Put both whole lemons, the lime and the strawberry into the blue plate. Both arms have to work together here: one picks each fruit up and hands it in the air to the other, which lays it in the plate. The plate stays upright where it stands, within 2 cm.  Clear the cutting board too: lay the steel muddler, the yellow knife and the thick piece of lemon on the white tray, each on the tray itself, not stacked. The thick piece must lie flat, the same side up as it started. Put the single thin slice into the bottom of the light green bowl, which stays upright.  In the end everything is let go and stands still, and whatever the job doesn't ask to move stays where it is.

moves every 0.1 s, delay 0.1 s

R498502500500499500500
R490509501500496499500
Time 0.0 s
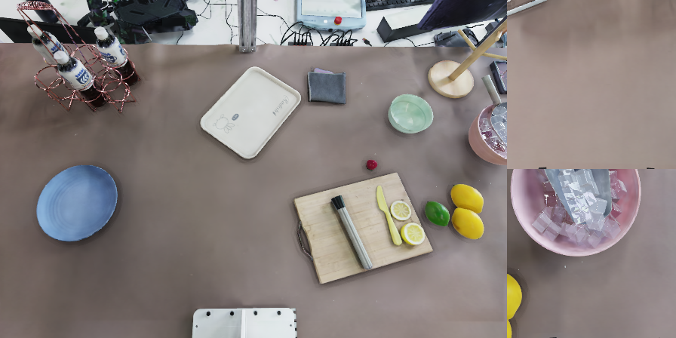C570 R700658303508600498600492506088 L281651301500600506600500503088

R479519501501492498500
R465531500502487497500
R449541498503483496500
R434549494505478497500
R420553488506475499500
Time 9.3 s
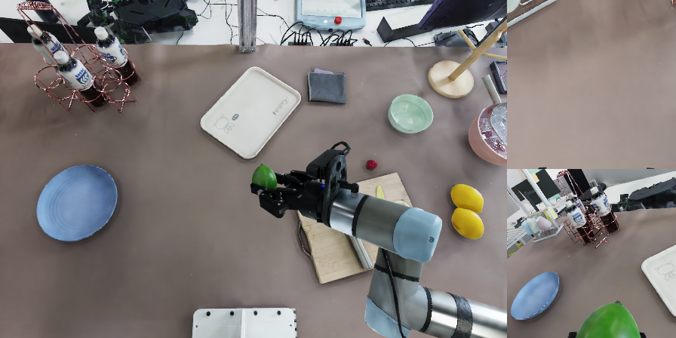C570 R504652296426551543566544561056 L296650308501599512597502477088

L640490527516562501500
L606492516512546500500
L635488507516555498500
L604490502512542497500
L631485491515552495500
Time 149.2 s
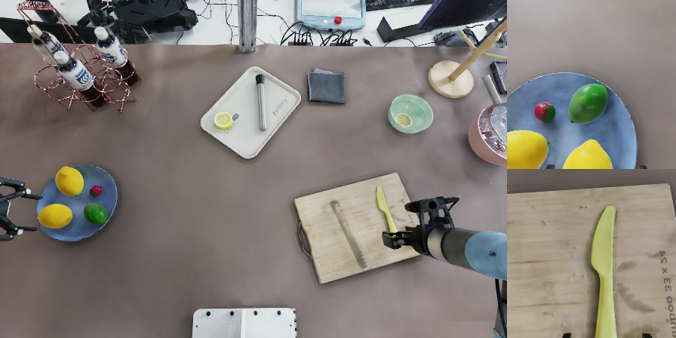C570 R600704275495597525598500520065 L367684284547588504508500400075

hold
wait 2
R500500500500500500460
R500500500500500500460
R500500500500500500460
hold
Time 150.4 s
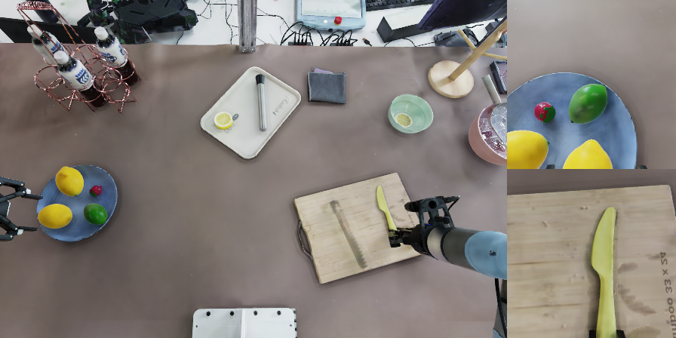C570 R600704275495597525598500520021 L367684284547588504508500400075

R500500500500500500480
R498493508500500499480
R493475527
R488449552
R485424572
R486409578
R490415568
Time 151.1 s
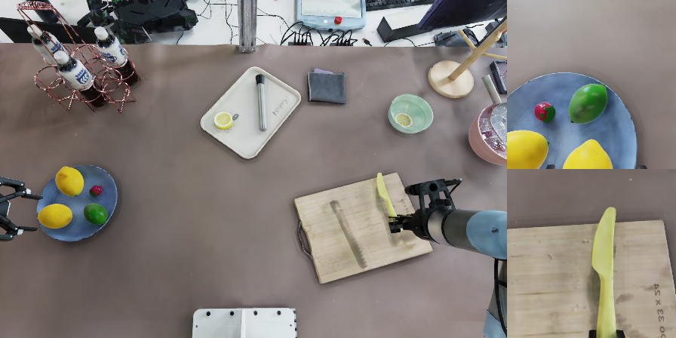C570 R597689291496597525598499520021 L367684284547588504508500400075

R494436548
R497459529
R499478515
R499489507
R499495503
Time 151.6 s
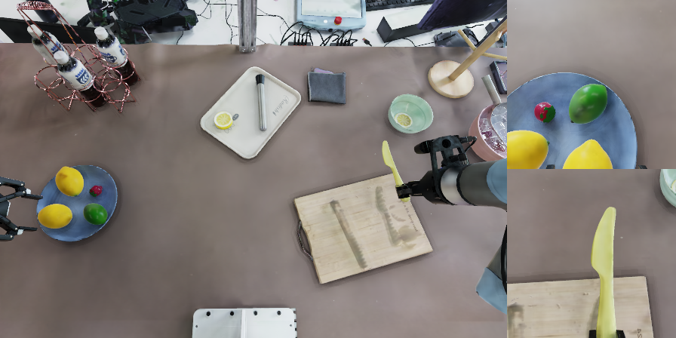C570 R596676300495597525598499520021 L367684284547588504508500400075

R500498501
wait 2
R500502499
R500502499
R500502499
R500502499
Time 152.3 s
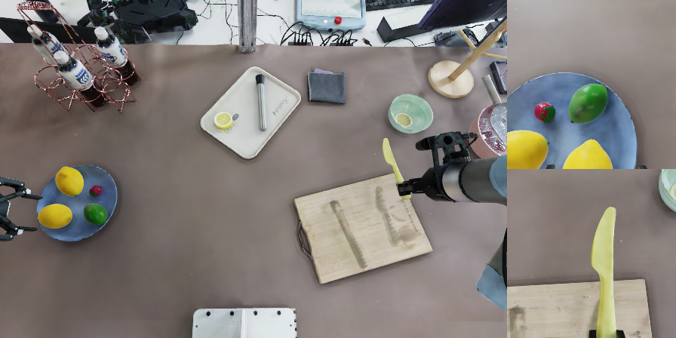C570 R595675300495597525598500520021 L367684284547588504508500400075

R501502499
R501502499
hold
hold
hold
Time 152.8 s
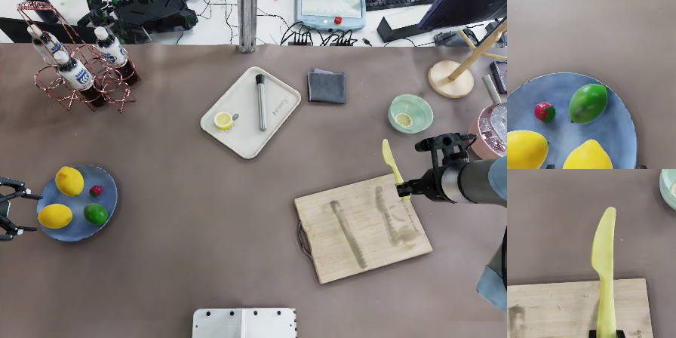C570 R595676300495597525598499520021 L367684284547588504508500400075

hold
R498501503
R491507510
R479517520
R464527533
R447536546
R429542557
R411545566
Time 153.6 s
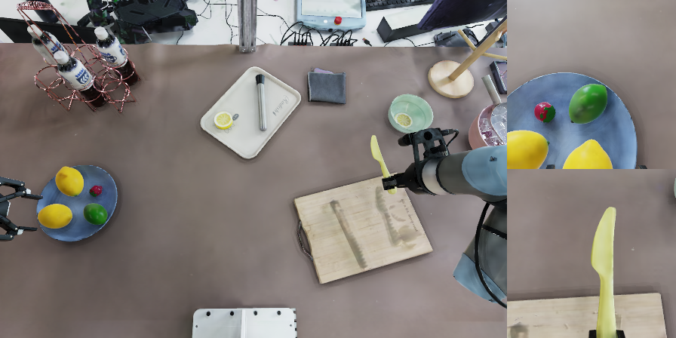C570 R584685311496597525598499520021 L367684284547588504508500400075

R394543572
R413531557
R403525558
R392518558500499501490
R377512561
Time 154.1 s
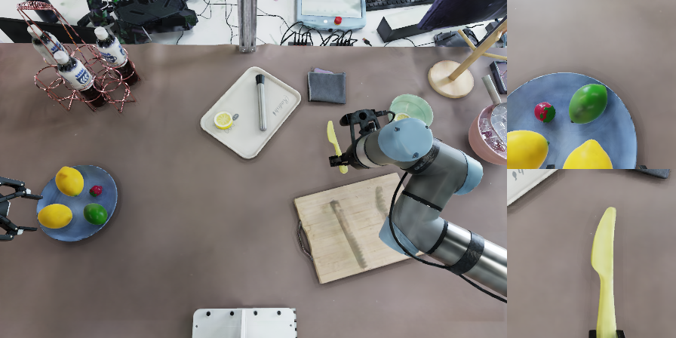C570 R556695330495597525598499520021 L367684284547588504508500400075

R399507548
R392499547
R389491543
R383484541
R383478538
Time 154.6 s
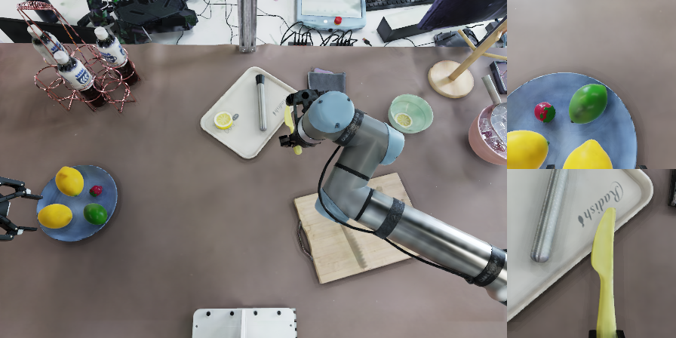C570 R523695344495597525598500521021 L367684284547588504508500400075

R392474531
R409474524
R432478517
R455484510
R474490506
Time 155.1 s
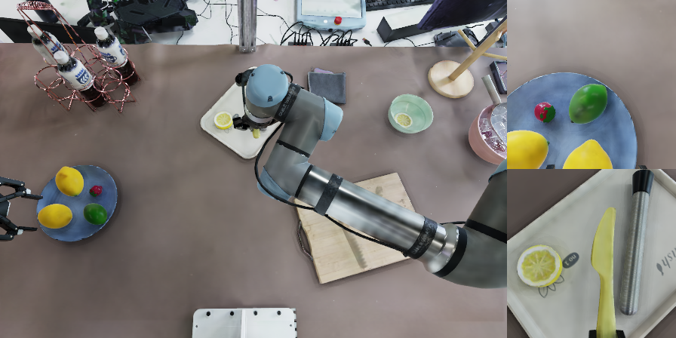C570 R498689352495597525598500521021 L367684284547588504508500400075

R485494503
R492496501
R495497500
R496498500
R497498500
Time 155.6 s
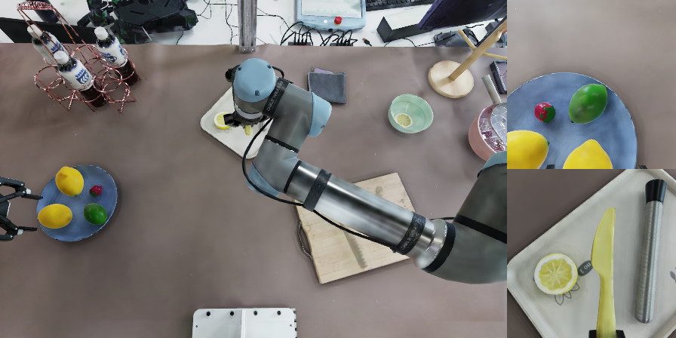C570 R496688352495597525598500521021 L367684284547588504508500400075

R498499500
hold
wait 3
R500512502
R498538505500499500490
R498563506
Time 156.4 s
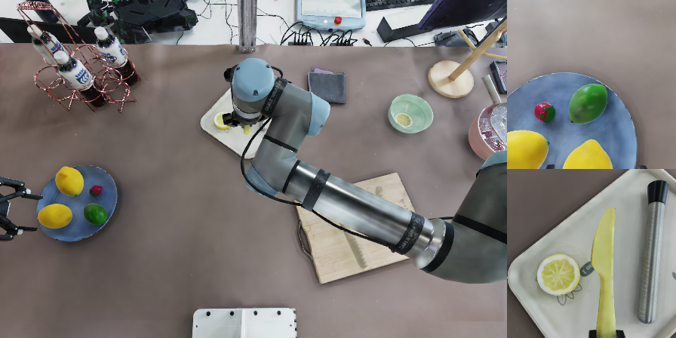C570 R496690352495597525598500521021 L367684284547588504508500400075

R498568506
R499555504
R500536502
R500520501
R500510500
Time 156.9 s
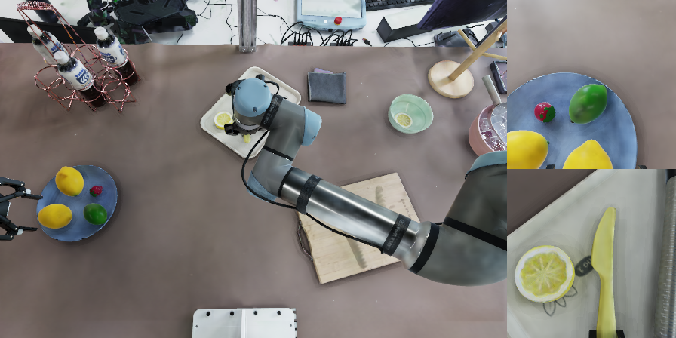C570 R495706354494597525598500522021 L367684284547588504508500400075

R500504500
hold
hold
R500500500500499500540
R500499501500499500540
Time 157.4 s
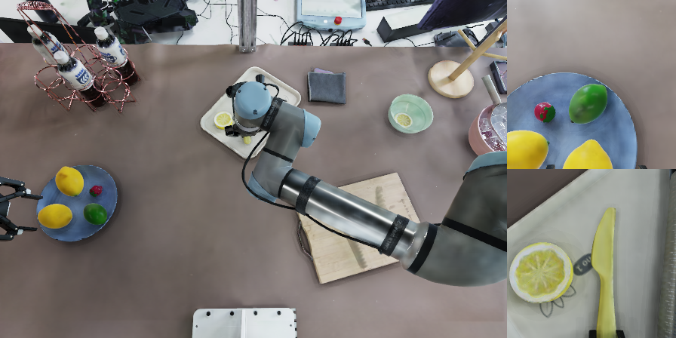C570 R495707354494597525598500522021 L367684284547588504508500400075

R500499500500499500540
R500499500500499500540
R500493499500500500536
R500488498500500500521
R501482498500500500506
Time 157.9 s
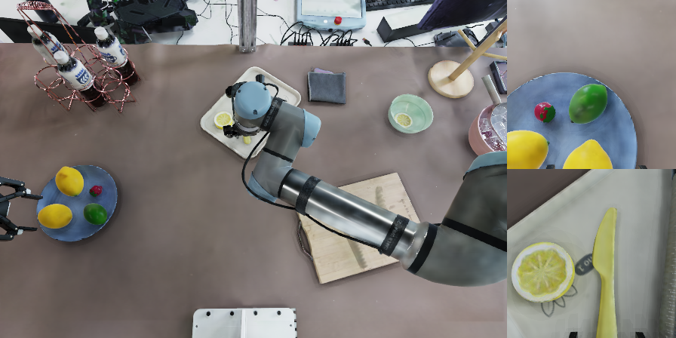C570 R494705353494597525597500523060 L367684284547588504508500400075

R503480498
R505478498
R505477498
R505478498
R505478498
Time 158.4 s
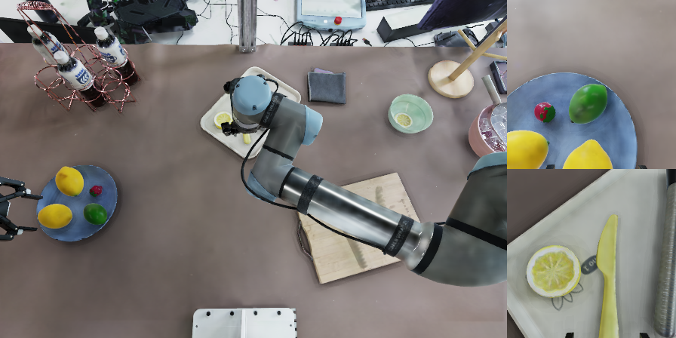C570 R494699352494597525597500523061 L367684284547588504508500400075

R505478498
R505477498
R504477498
R504477497
R504476497
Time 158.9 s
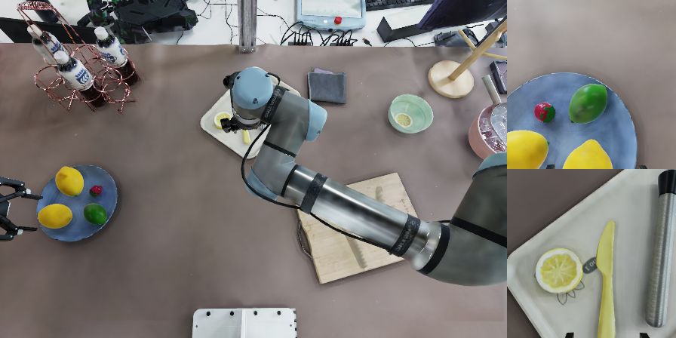C570 R495692351494597525597500523061 L367684284547588504508500400075

R504478498
R504484499
R504490500
R504495500
R504498501
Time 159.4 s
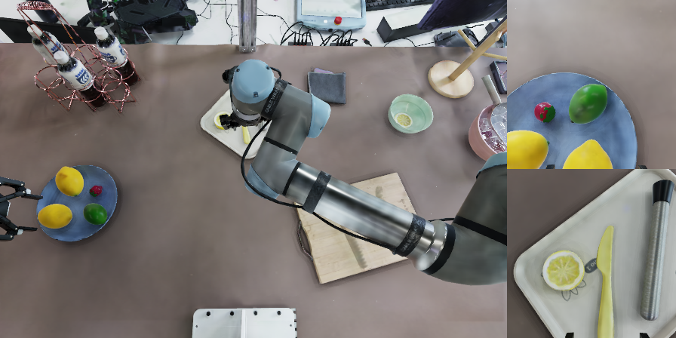C570 R495687351494597525597500523061 L367684284547588504508500400075

R504500501
R503501501
R502501501
hold
hold
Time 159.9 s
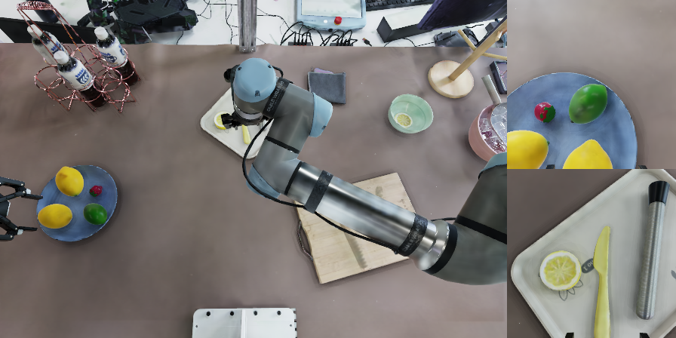C570 R496687351494597525597500523061 L367684284547588504508500400075

hold
hold
hold
hold
hold
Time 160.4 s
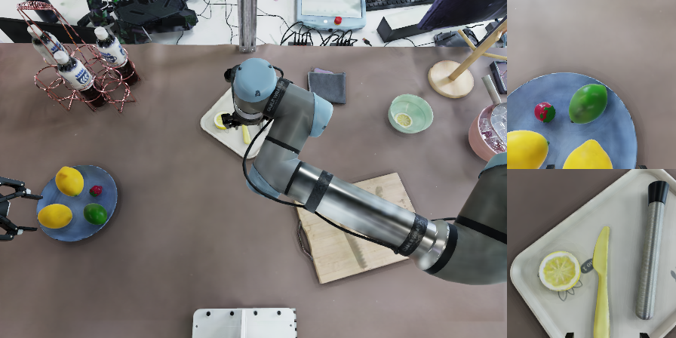C570 R496687351494597525597500523061 L367684284547588504508500400075

hold
hold
hold
hold
hold
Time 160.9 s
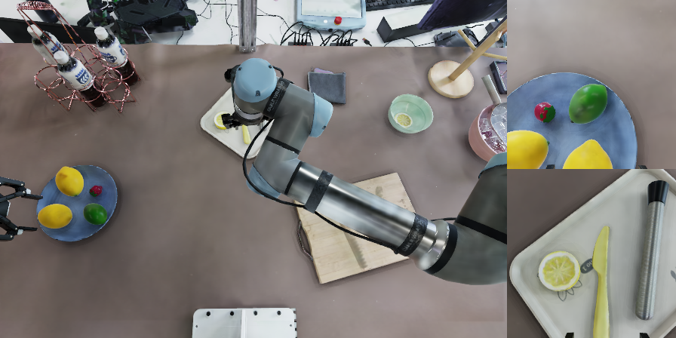C570 R496687351494597525597500523061 L367684284547588504508500400075

hold
hold
hold
hold
hold
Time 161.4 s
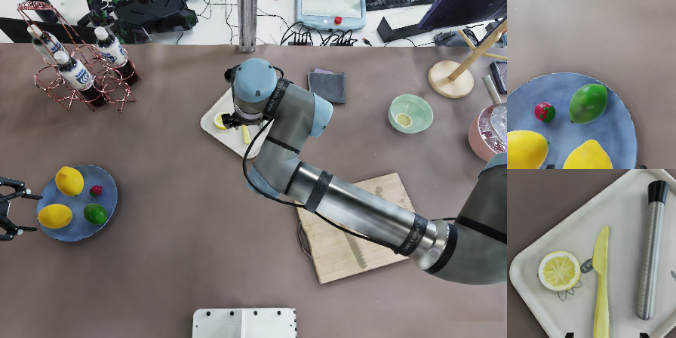C570 R496687351494597525597500523061 L367684284547588504508500400075

done
